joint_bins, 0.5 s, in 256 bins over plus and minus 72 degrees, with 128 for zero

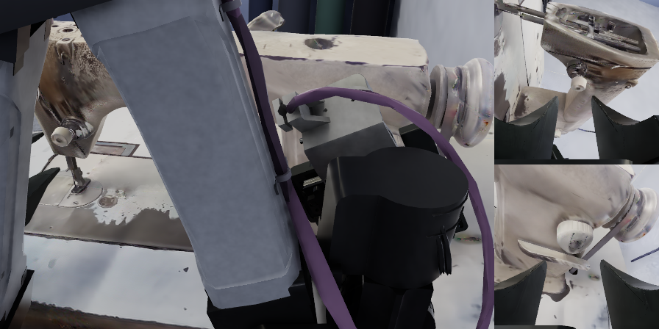R joints -81 107 33 74 -81 -29, 213 -504 131, 100 -1 0, -1 -87 48, 64. L joints -77 116 29 81 -68 -112, 224 -144 116, 99 -16 -4, 8 27 96, 39. Camera -191 -429 421, 82 12 -57, 14 -99 1

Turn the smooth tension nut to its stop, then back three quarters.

128 128 128 129 128 129 187 128 131 130 131 127 128 113
